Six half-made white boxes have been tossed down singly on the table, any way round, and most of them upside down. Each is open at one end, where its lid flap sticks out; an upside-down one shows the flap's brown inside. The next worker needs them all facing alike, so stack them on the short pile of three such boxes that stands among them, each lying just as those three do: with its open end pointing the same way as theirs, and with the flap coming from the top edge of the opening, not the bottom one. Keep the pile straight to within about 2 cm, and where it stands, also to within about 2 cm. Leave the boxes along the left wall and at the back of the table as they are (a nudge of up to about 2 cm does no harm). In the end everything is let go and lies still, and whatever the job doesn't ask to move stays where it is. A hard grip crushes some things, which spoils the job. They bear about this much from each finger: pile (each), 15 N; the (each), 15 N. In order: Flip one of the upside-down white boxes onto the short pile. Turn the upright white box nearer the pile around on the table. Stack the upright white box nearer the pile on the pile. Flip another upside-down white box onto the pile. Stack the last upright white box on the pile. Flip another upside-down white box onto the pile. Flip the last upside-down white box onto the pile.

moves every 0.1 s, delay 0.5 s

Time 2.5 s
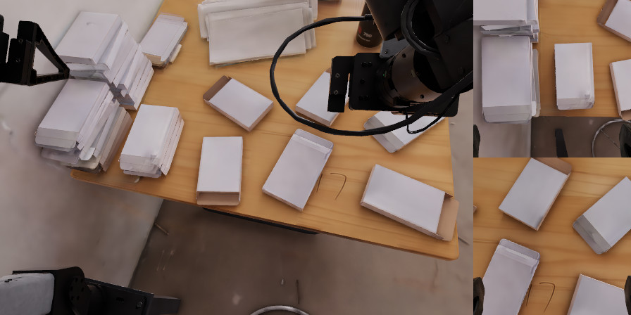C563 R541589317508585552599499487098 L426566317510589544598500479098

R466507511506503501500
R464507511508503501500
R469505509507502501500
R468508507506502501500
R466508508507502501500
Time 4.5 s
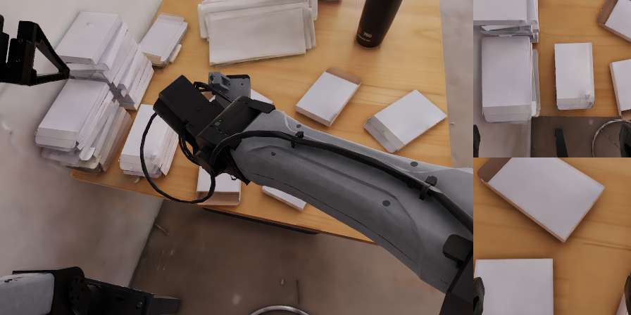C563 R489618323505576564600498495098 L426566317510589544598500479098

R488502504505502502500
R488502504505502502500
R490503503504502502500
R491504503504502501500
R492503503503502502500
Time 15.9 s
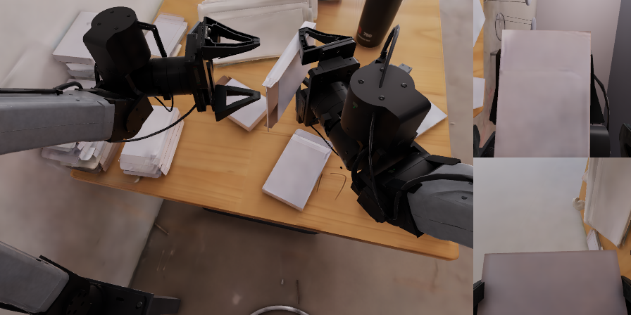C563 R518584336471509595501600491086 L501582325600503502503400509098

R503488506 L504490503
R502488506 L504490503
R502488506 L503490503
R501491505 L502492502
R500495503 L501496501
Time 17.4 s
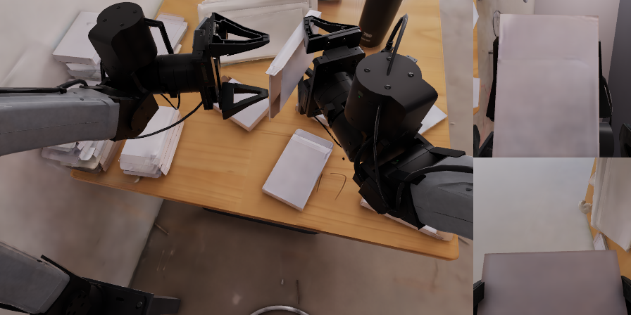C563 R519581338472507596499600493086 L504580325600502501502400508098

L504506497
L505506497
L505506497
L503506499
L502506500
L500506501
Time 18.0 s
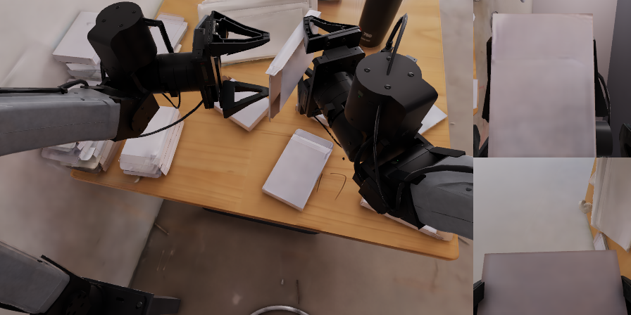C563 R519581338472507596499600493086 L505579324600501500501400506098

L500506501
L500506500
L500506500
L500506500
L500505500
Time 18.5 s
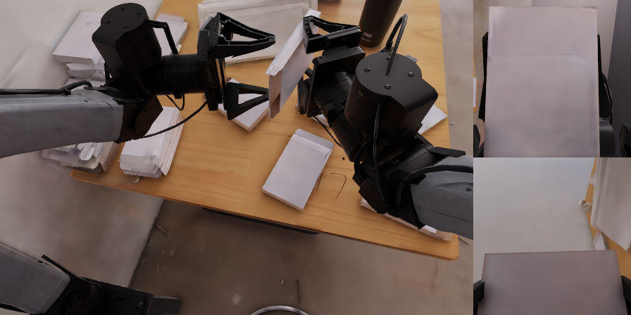C563 R519581338472507596499600493086 L506579323600501500501400506098

L500504499
L500503499
L500503499
L499503499
L499503499
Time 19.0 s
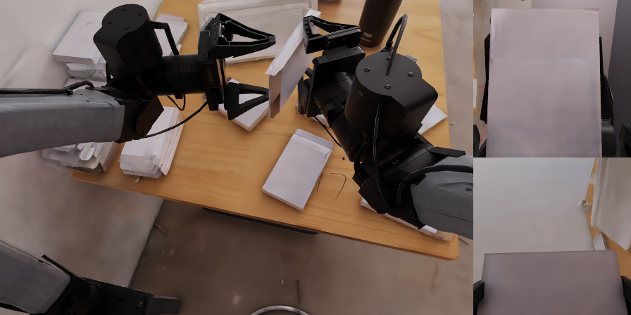C563 R519581338472507596499600493086 L506580324600501500501400506098

L499503499
L500502499
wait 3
L502500498
L504500497
L506500497
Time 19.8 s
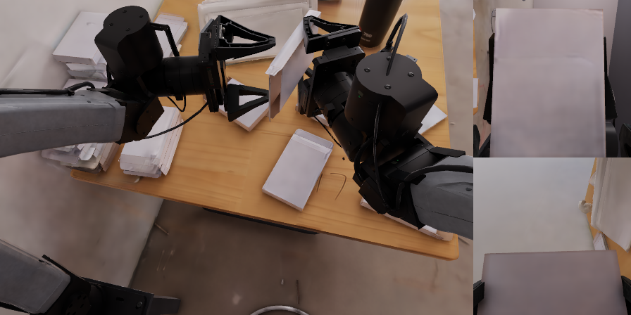C563 R519581338472507596499600493086 L506580323600501500501400507098

L506499497
L506499498
L506499498
L506499498
L506499498
L503499499
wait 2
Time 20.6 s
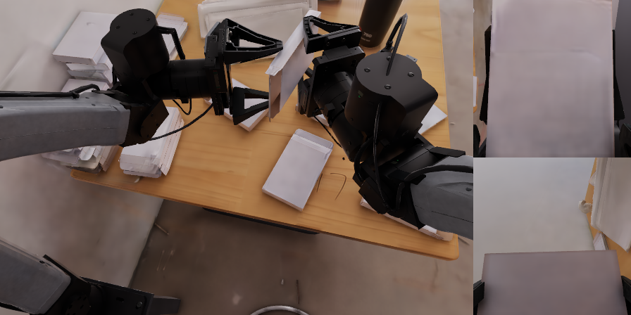C563 R519581338472507596499600493086 L509581322600501499501400507098

hold
hold
L500499500501499500495
L500499500501500500495
L500498500501500500495
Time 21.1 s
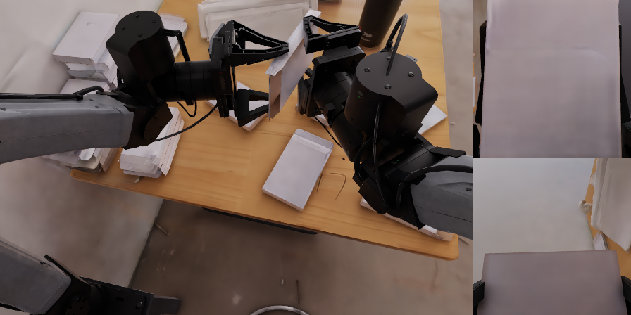C563 R519581338472507596499600493086 L510581321600502500502400507098

L500498500501500500495
L500498500501500500495
L500498500501500500495
L500498499501500500495
L500498499
L500498499
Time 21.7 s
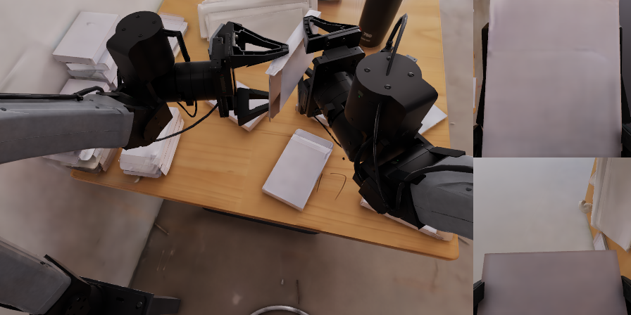C563 R519581338472507596499600493086 L510581321600502501502400507092

L500498499
L500498499
L500498499
hold
hold
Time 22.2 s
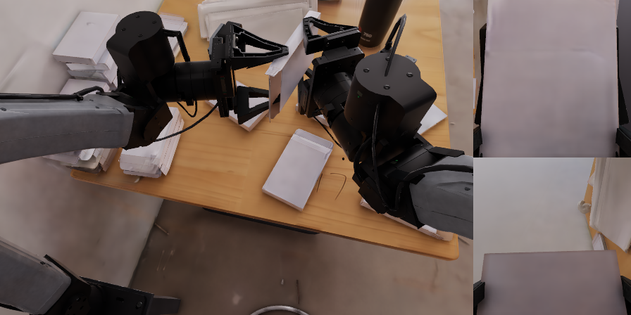C563 R519581338472507596500600493086 L510581321600502501502400507086

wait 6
R500499500500500501513
R500499500500500501512
R501499499500500500507 L499499501
R502499498 L497499502
R506499496 L493499504
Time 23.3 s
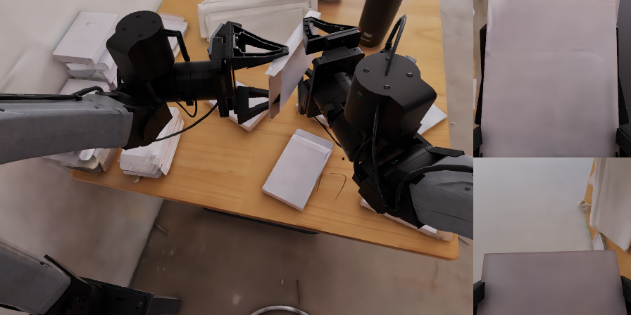C563 R519581338472507596499600493086 L510581321600502501502400507086

R510499494 L489499506
R514501492 L485499507
R516506489 L480501511
R519508487 L474505510501495502500
R519510486 L470508505503491504500
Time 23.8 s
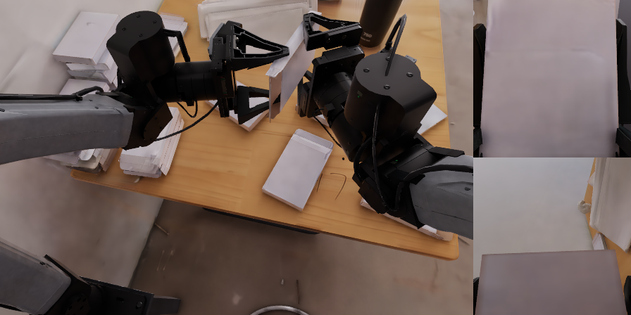C563 R519581338472507596499600493097 L510581321600502501502400506086

R516516484494498495500 L467510499507487507500
R512522483490496492500 L466511499511483509500
R506526482487494487500 L467512499513481512500
R502528483486493484500 L467514501514480514500
R498530484485492483500 L467515501515481516500
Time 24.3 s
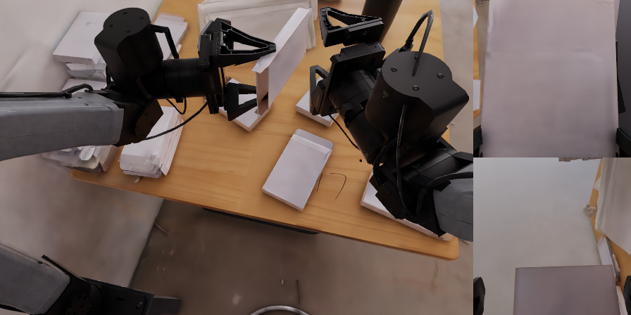C563 R525578336473504596498600495098 L505581323600503503503400506086

R496527486486492482500 L467516501515482517500
R494520489488492483500 L467517501515483518500
R491512491489491483500 L467518501514483519500
R490511491489491483500 L467520501513484521500
R489513491489491484500 L466520502511486522500
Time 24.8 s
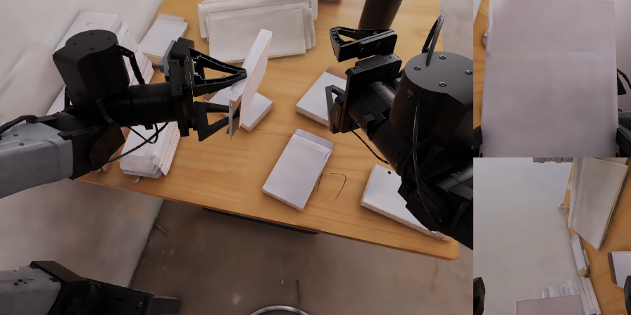C563 R529585330471523593510597479098 L493585317596517521518402499086

R486516490489490484500 L467521502510488523500
R485522490487490483500 L467521503510489524500
R485527491486490482500 L466522505509491525500
R486530491485491482500 L465523506508492526500
R488529491486491481500 L465522510507493526500
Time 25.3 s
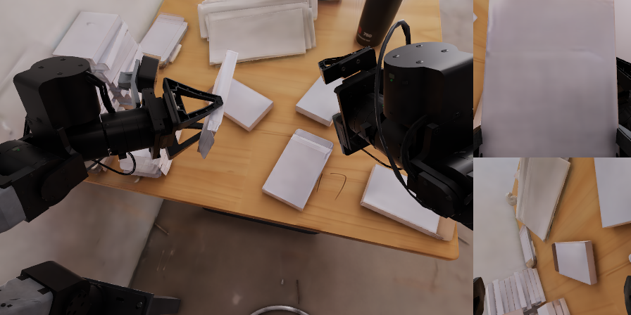C563 R529594325472549582533586460098 L482591312585535540542410490086

R489527491486491481500 L464518514507494525500
R491527491486492481500 L464516518507495525500
R491528492487492481500 L465512520507496526500
R491529492487492481500 L468510523505498526500
R492530491486492480500 L468510525504499526500
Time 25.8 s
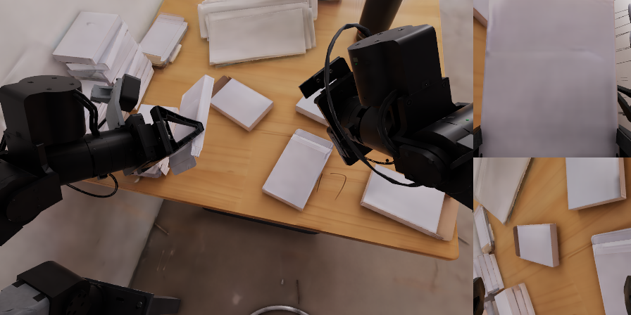C563 R525600320475569568553568449098 L470599308566555550569429488086

R493529491486492480500 L470510525503500526500
R494529492486491480500 L471510523502500526500
R495529493486491480500 L472509522500501526500
R495530493486491481500 L472508522499501526500
R496529494488492483500 L474507521499501523500
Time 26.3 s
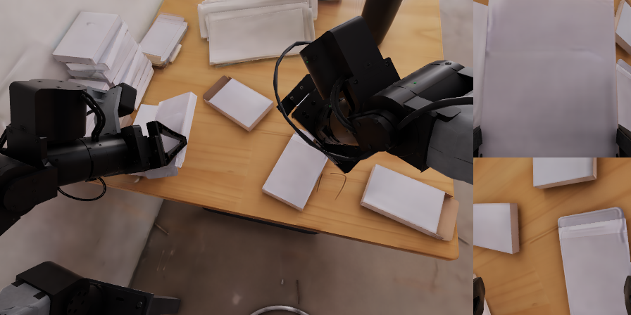C563 R522609315488587547572541444098 L457608312542573553590458487086

R497528495490493485500 L476507520500501519500
R499521496493495488500 L481504516500499513500
R499520496496496491500 L483503514500498508500
R500519496497496492500 L485503513501498505500
R500520495497496493500 L487503513500497503500
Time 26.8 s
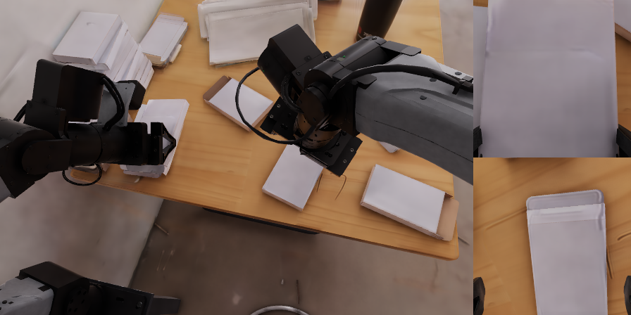C563 R520616313502595530582516445098 L449613316522584549597485482086

R500522495497497493500 L491505511500497502500
R500522496497497494500 L492507510500497501500
R501522495497497494500 L493506509500497501500
R502523494497497494500 L493510506499497501500
R503525493496498494500 L493514504498497501500
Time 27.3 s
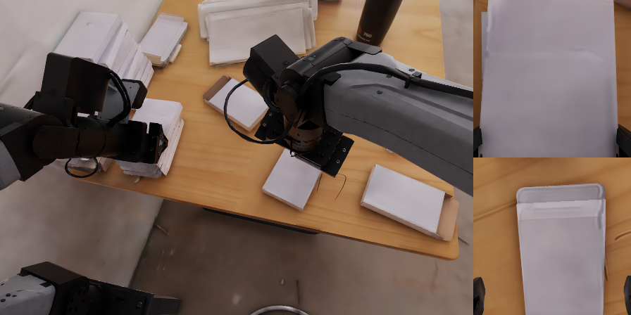C563 R519620312508597525585506447098 L444616319512587548598498479086

R504526491496498493500 L493514503498496501500
R505525489495498493500 L492514500497496501500
R505524489495498493500 L493512501497496501500
R505522489495498493500 L493510501497496501500
R505522490495497493500 L493510501497496501500
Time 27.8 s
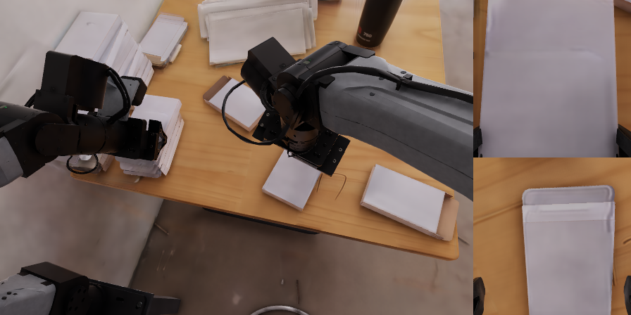C563 R518621314507596526585508448098 L444616321512586550598499478086

R505522490495497493500 L493510501497496501500
R504519491496498494500 L494508501498496500500
R503510495498499496500 L496505500499497500500
R501503498 L498502500
hold
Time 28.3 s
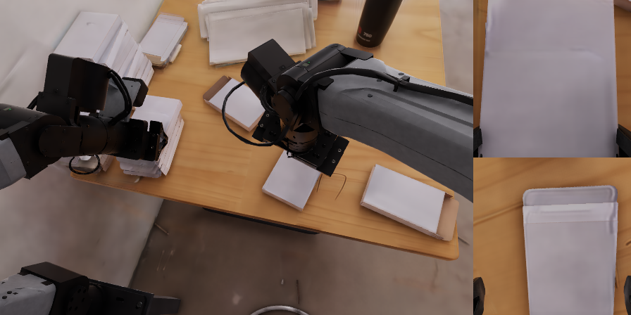C563 R518622313508596526585507448098 L444617321512586550598500478086

hold
hold
hold
hold
R501501499 L500500500500500500512
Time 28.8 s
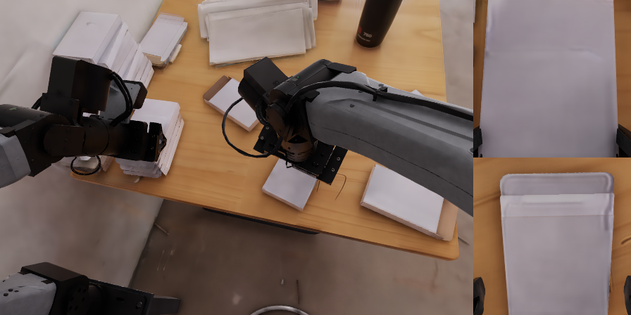C563 R519627311513597523586500449098 L442619321509587549598500481086

R502502498 L500500500500500500512
R501504498 L500500500500500500507
R500505500
R499502502
R499503501
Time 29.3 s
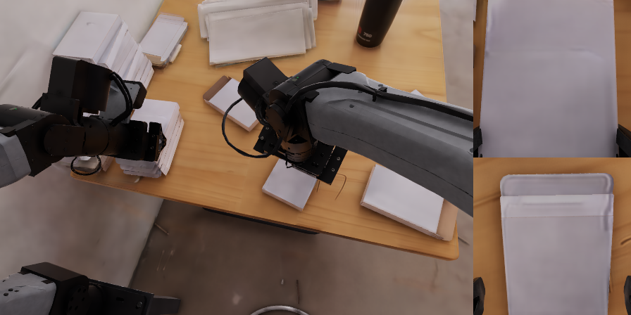C563 R519627311513597523586500449098 L442619321509587549598500482089

R499505502
R499505501
R500503501
hold
hold
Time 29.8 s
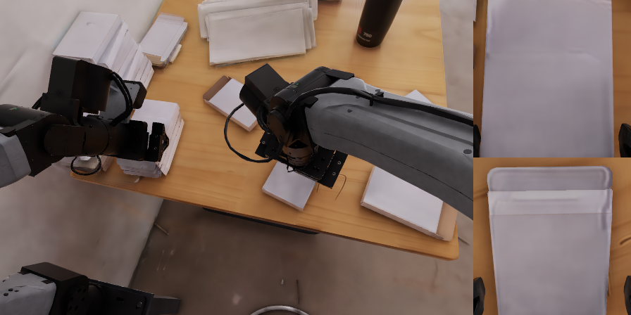C563 R520630310514597522586499449098 L442619321509587549598500482097

hold
hold
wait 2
R500503500
R500505500
R500507500
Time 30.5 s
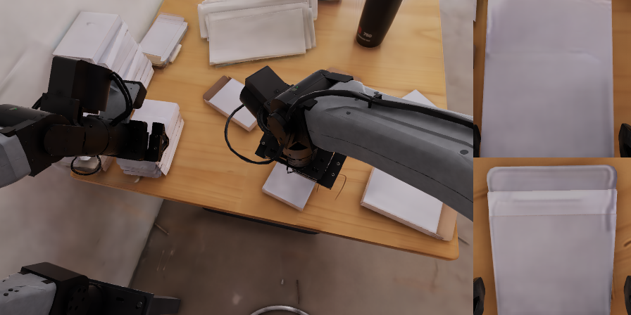C563 R520631310513597523586500449098 L442619321509587549598500482097

R500508500
R501508500
R501507499
R501507499
R500507500
R500505500
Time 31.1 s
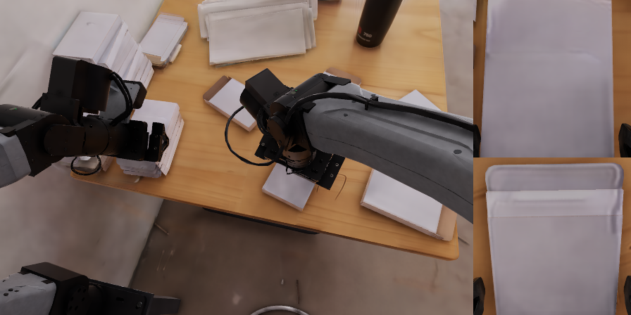C563 R520632311513596523586500449098 L442619321509587549598500482097

R500502500
hold
hold
hold
R500499500500500500495
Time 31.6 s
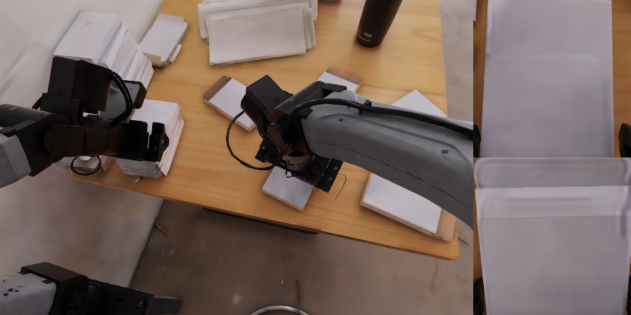C563 R520636311513597523586500449098 L442619321509587549598500482097

R500499500500500500495
R500499500500500500495
R500499500500500500495
R500500500500500500495
R500499500500500500495
R500499500500500500495
hold
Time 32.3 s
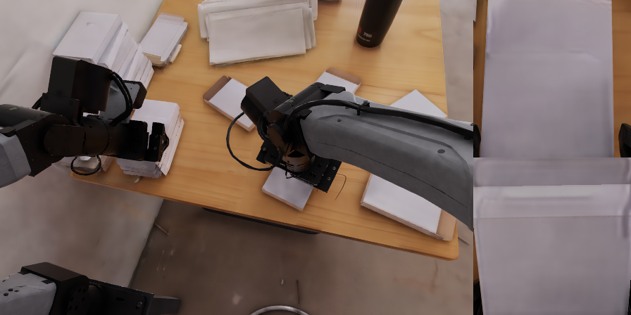C563 R520636311513597523586500449093 L442619321509587549598500482097

hold
hold
R500492500 L500497500
R500485500 L500495500
R499478501501499501500 L500491501
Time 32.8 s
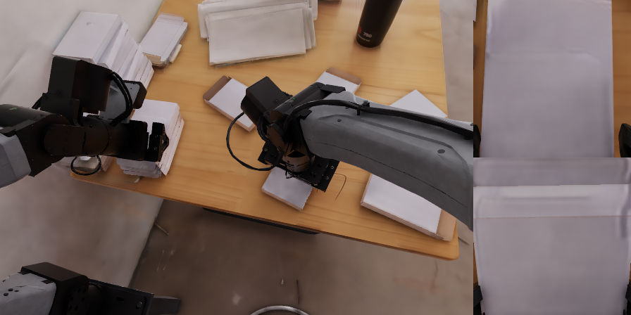C563 R520636311513597523586500449086 L442619321509587549598500482097

R497471505503498502500 L500487501
R495466506504491503500 L501481504
R493461507505485504500 L502475507504500499500
R493457504505479504500 L502471508504500499500
R493456502504475505500 L502469507504500499500
R494460496503473504500 L503464508505500498500
R495465491502472504500 L504460508506500498500
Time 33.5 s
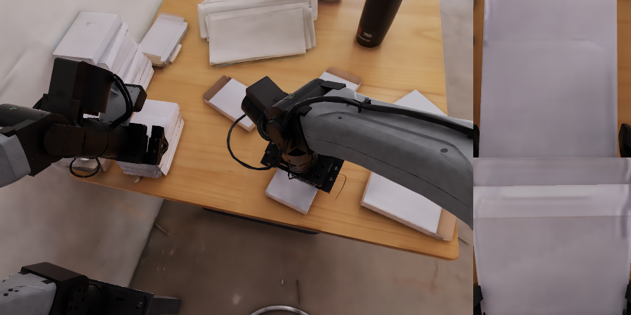C563 R521635308516597519587495451086 L441620319508589546598500482097

R496475484501472503500 L506460510506501498500
R496482480501471502500 L507460511506501498500
R494489478501471502500 L509463511505501499500
R492492477501470503500 L510466510504501499500
R493496481501470503500 L511470509503502499500
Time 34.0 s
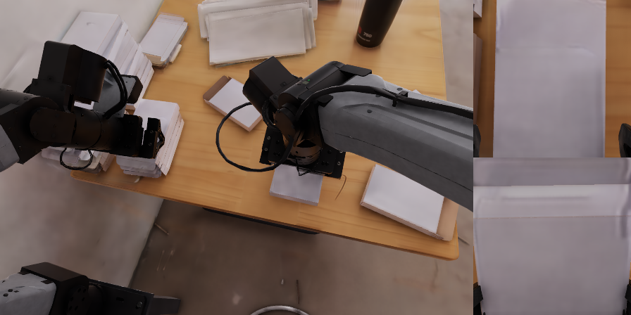C563 R520624309509597524597497475086 L441614320508589544598500482097

R495499486501470503500 L511473508502503499500
R498499497501470503500 L512474507502504499500
R501498507501470503500 L513473507503505499500
R503496515501470504500 L513475507503506499500
R505498519501471503500 L513476506502506499500
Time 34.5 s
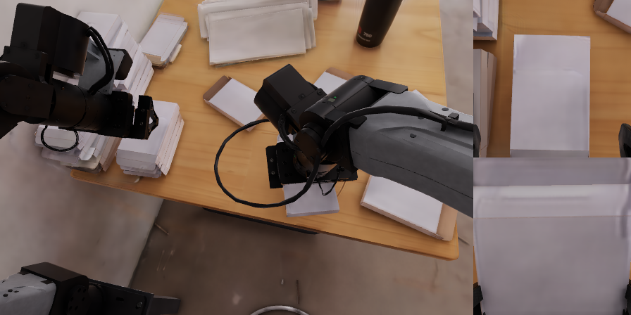C563 R520622301501597525600497509086 L442603323508588547598500482097

R503501519500470503500 L513478505502507499500
R499504521500470503500 L513478505502508499500
R498505521501473504500 L513479504502508499500
R497505520502476505500 L513480503502508499500
R495500514502483505500 L512484502502507498500
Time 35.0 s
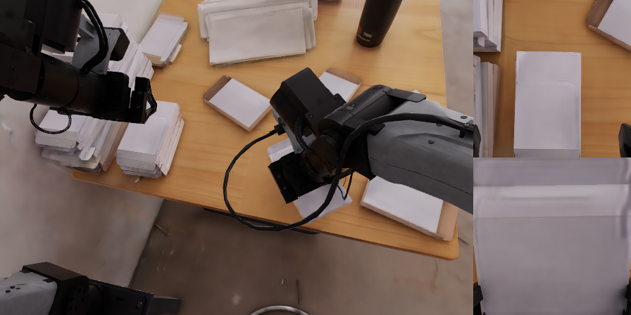C563 R521625302492597523590497544086 L443596325508588547598500482097

R494500512502488505500 L512485502502507498500
R494500511502493505500 L512485501501506498500
R495500511502496505500 L511485501502506499500
R496501510502498505500 L511485502502505499500
R497501508502499505500 L511486501502505499500
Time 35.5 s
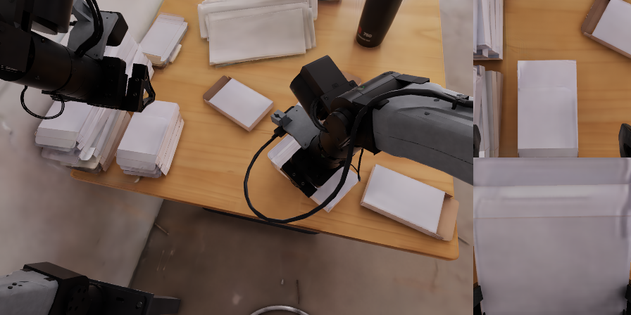C563 R524630307487598517572498569086 L444591327509588547598501479097

R498502506500500504500 L511487501502505499500
R499506503499500504500 L511486501502505499500
R499508502499500504500 L511486501502505499500
R500506501499500504500 L511487501502505499500
R501504499498500503500 L510489500502504499500
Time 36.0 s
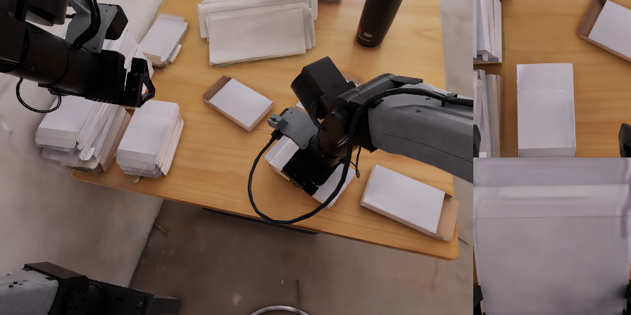C563 R523632309484597518566497575086 L445588327510588547597501477097

R501503499498501503500 L509490500501504499500
R500502500498501503500 L509490500501504499500
R500502500498501503500 L509490500502504499500
R500502500498501503500 L507492500502504499500
R500501500499501503500 L505496499501503499500
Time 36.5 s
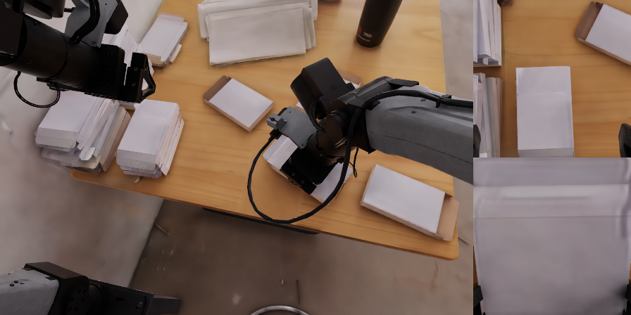C563 R522633310483597519565497576086 L446587328511587547597501476097

L503496499
L502497499
L501498499
hold
hold
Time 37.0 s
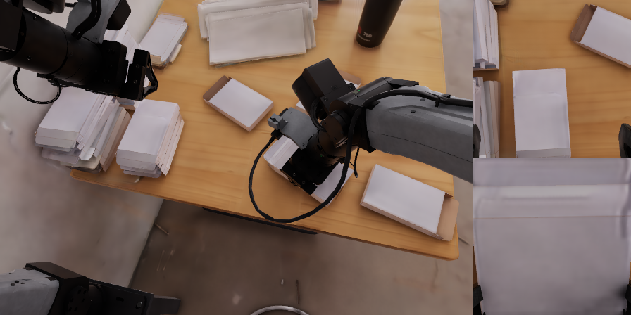C563 R523634310482597518565498576086 L448585328512587548597501474097

hold
hold
R500499501500500500512
R501499501500500500512
R500499501500500500507
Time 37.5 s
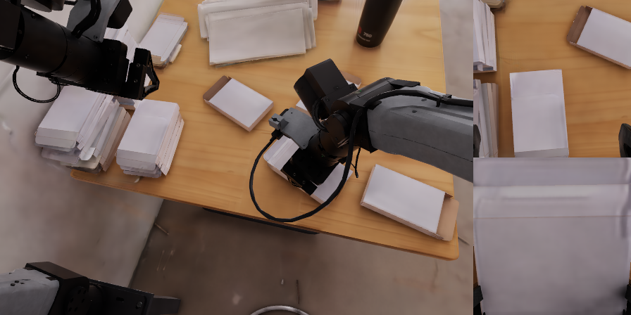C563 R522634310480597517565500576086 L448585328513587548596500472097

hold
hold
hold
R500497500
R500496500
R499491500 L502500499
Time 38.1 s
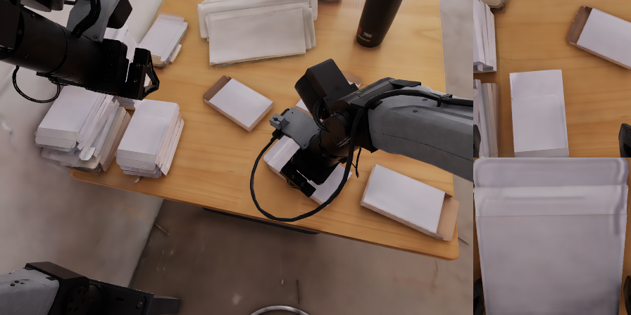C563 R523634310481597517566500575097 L448584328514587548596500472097

R499486501 L505500499
R498479503 L515498496499504500500
R496473506504500501500 L524496495500508500500
R496463508505500502500 L530496495500514500500
R497453508505500502500 L533500496500519500500
R501444514507501503500 L533507496499522501500
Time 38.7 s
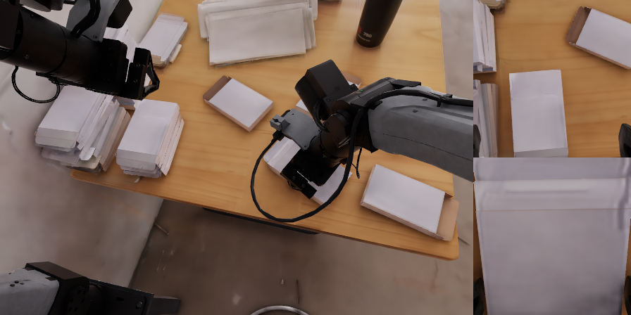C563 R523635309482597515566501575097 L449584328514587548596500472097

R505440519508503504500 L533512496498523501500
R505452518508503504500 L525511499499518501500
R509456519508505504500 L526512499500519500500
R512456519507506504500 L530515498500522500500
R510462516507505503500 L523516497498517501500
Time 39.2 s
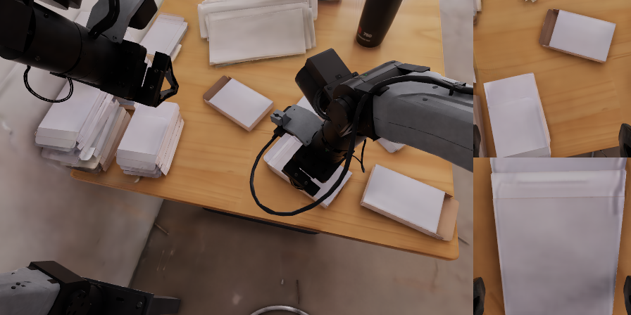C563 R524628308483598512566502575097 L459582324522586546590500456097

R511461519508506504500 L524522495497519502500
R513461518507507504500 L527523495498521501500
R516456522509509504500 L532527494498525501500
R517456522509510504500 L532531492497526502500
R516459519508510504500 L532534490497527502500
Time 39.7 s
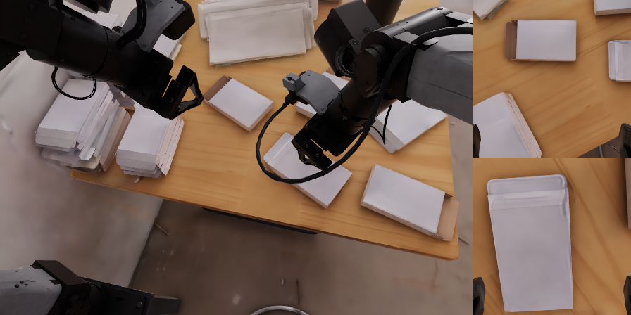C563 R528614314482597517570501571097 L470584323533586540576501435097

R515461519508511504500 L531534490497528502500
R514464518507511504500 L531533489497528502500
R514467517507511504500 L531533490497528502500
R513470516506511504500 L532529491499528501500
R513474514505511503500 L533525493500528499500
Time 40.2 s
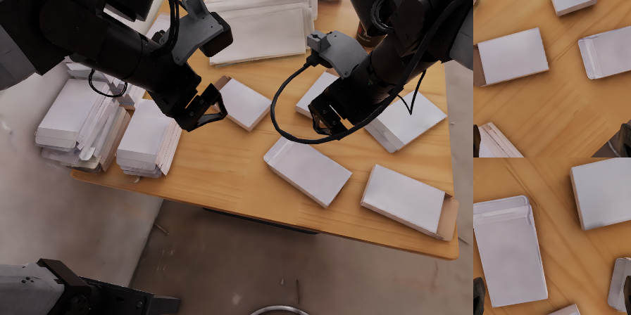C563 R534603322481595525577499564097 L481589322542586530555501417097

R512477514505511503500 L534521495501528498500
R511481514505511503500 L534522495500528498500
R512484512504511503500 L534523494500528498500
R511485512504512502500 L532525493500528499500
R510485512504511502500 L529525492499528499500
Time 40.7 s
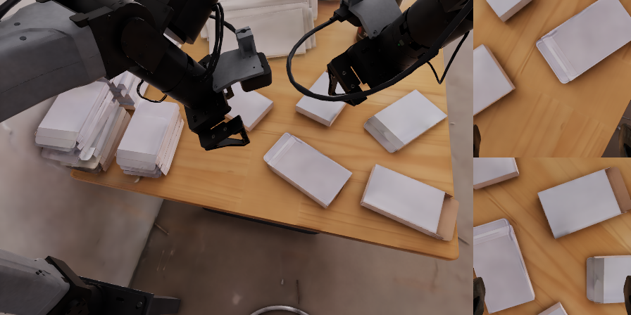C563 R540591329480591535585499553097 L492601318546588511524499403097

R509486511504509501500 L528525492499528499500
R509489511503507500500 L526524493499528498500
R510491510502505499500 L524523493500528498500
R508493508501504499500 L522523494500528498500
R507494507501503498500 L520523494499529498500
